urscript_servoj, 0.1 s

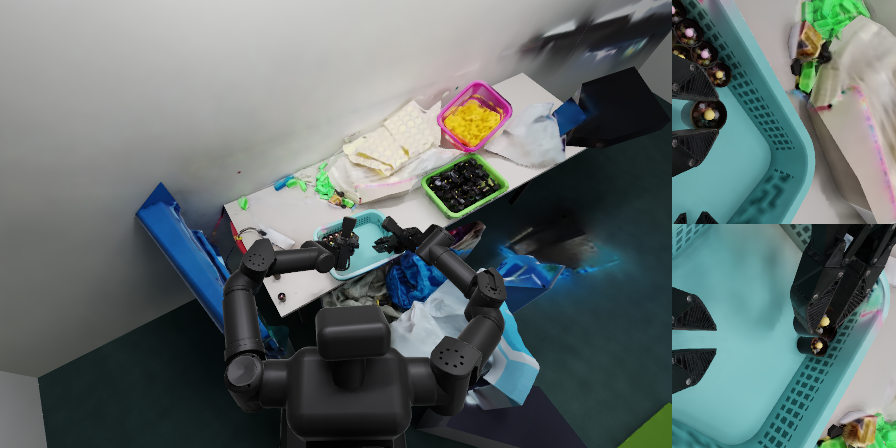R joints -61 -42 75 -74 -41 29 36, 585 -142 71, 28 55 -79, 90 -44 1, 17. L joints 98 164 66 -80 116 2 44, 607 -31 102, 69 -19 -69, -26 -97 1, 26. Camera -103 25 1388, 51 0 -86, 1 -100 0
servoj([-1.0621, -0.7348, 1.3131, -1.2855, -0.7133, 0.5002, 0.6209]) # right
rq_move(216) # right
servoj([1.7077, 2.8682, 1.1504, -1.3918, 2.0191, 0.0352, 0.7711]) # left
rq_move(193) # left

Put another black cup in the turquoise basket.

servoj([1.7234, 2.8831, 1.1424, -1.3596, 2.0091, 0.0321, 0.7489]) # left
rq_move(218) # left
